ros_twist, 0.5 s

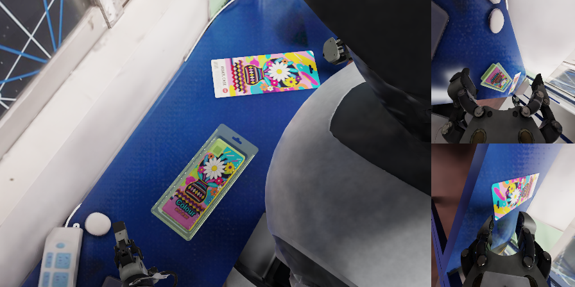R 140 -420 65, 56 48 -67, 52 43 74, 49. L 298 240 141, 59 -40 -71, 58 -40 71, 120. Camera 123 198 938, 17 -28 -95, -86 -51 0

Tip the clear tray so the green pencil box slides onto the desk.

right_twist: {linear: {x: 0.014, y: 0.084, z: 0.022}, angular: {x: 0.18, y: -0.18, z: 0.34}}
right_gripper: {position: 0.050}
left_twist: {linear: {x: 0.000, y: 0.000, z: 0.000}, angular: {x: 0.00, y: 0.00, z: 0.00}}
left_gripper: {position: 0.120}
